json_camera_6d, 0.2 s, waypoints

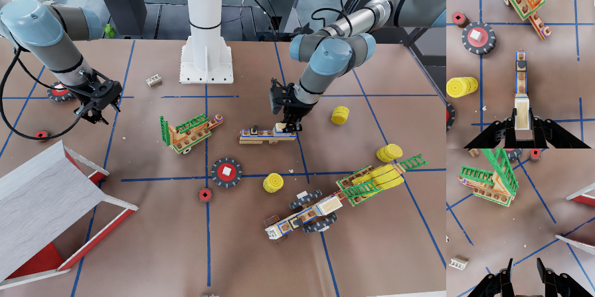R -373 -110 615, -5 42 91, -46 79 -39, 55. L 234 -83 698, -5 43 90, -3 -90 43, 31. Camera 700, 5 -42 -90
{"right": {"position": [-0.373, -0.110, 0.615], "rotation": [0.885, 0.440, -0.154, -0.464, 0.794, -0.394], "gripper": 0.055}, "left": {"position": [0.234, -0.083, 0.698], "rotation": [-0.998, 0.003, -0.056, -0.027, -0.904, 0.426], "gripper": 0.031}}

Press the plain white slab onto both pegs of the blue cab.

{"right": {"position": [-0.372, -0.110, 0.615], "rotation": [0.884, 0.440, -0.156, -0.465, 0.793, -0.393], "gripper": 0.055}, "left": {"position": [0.235, -0.081, 0.704], "rotation": [-0.999, 0.001, -0.053, -0.024, -0.905, 0.424], "gripper": 0.021}}
